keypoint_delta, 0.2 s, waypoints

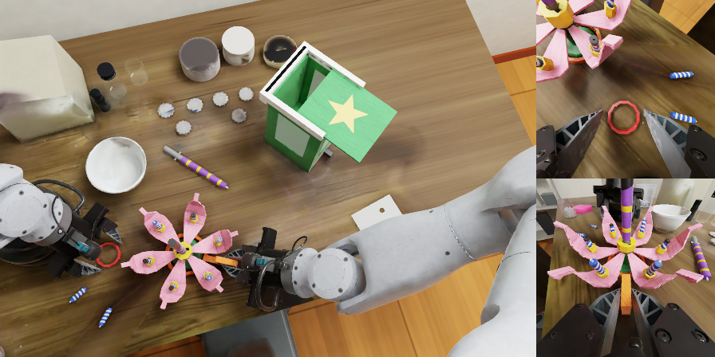R -45 838 76, -76 62 17, 22 0 98, 13. L -282 856 93, 32 93 -20, -51 -1 -86, 60. Camera 870, 4 96 28, 100 -4 0

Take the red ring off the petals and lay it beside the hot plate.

R500500500503500512497500487 L500500500498500496503500504
